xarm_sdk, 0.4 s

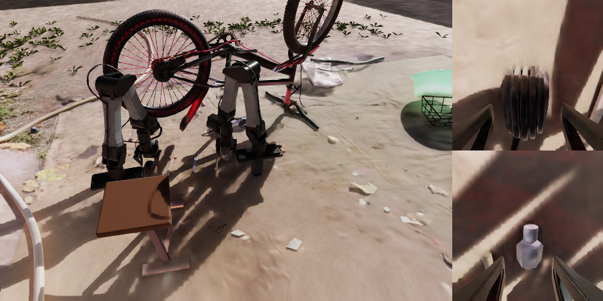R 135 -196 28, -1 0 -100, -32 -95 0, 51. L 176 184 33, -1 0 -100, -31 -95 0, 74. Camera -1000 119 951, 77 -21 -60, -27 -96 0
right.set_servo_cartesian([134.8, -195.6, 28.0, -180.0, 0.6, -18.8])
right.set_gripper_position(445)
left.set_servo_cartesian([176.3, 184.4, 32.9, -179.9, 0.4, -18.2])
left.set_gripper_position(637)

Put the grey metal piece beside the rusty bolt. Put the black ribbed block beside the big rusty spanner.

right.set_servo_cartesian([135.8, -195.5, 45.9, -180.3, 1.1, -19.3])
right.set_gripper_position(457)
left.set_servo_cartesian([176.0, 184.6, 48.5, -179.9, 0.5, -18.2])
left.set_gripper_position(683)
